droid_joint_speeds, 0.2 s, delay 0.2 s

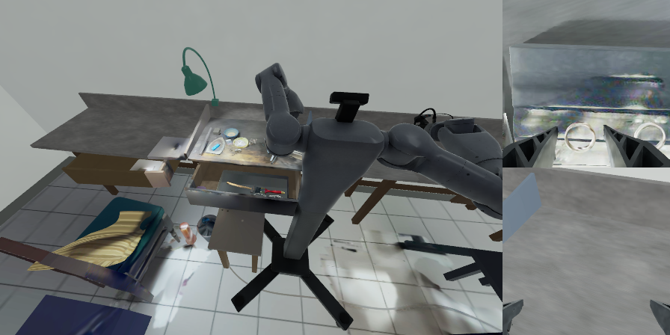R joints 13 35 -12 -119 67 33 32, 350 -408 261, 76 30 -57, 35 -93 -2, 82. L joints 158 76 -119 -86 -163 38 23, 431 118 48, 0 1 -100, -26 -97 -1, 30. Camera -533 233 810, 69 9 -72, 13 -99 0

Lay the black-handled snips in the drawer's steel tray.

[0.00, 0.00, 0.00, 0.00, 0.00, 0.00, 0.00, 0.01, -0.27, -0.24, 0.12, -0.14, -0.36, -0.22, 0.21, 0.62]
